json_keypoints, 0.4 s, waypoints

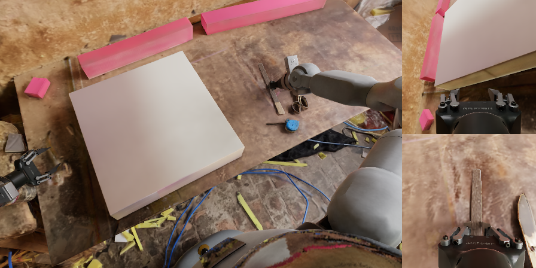R 531 -617 12, 50 -17 -85, -33 -94 0, 22. L 613 285 173, 52 -58 -63, -75 6 -66, 61. Camera 96 33 946, 38 -24 -89, -53 -85 0
{"right": {"points": [471.2, -596.4, 113.9, 537.6, -597.0, 11.8, 523.7, -637.0, 11.7]}, "left": {"points": [551.6, 354.3, 248.5, 583.3, 287.3, 145.9, 643.5, 282.4, 199.4]}}

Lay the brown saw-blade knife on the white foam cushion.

{"right": {"points": [492.7, -470.3, 203.7, 557.1, -470.8, 101.9, 553.6, -490.6, 101.8]}, "left": {"points": [551.8, 354.5, 248.5, 583.2, 287.5, 145.7, 644.0, 282.5, 199.7]}}
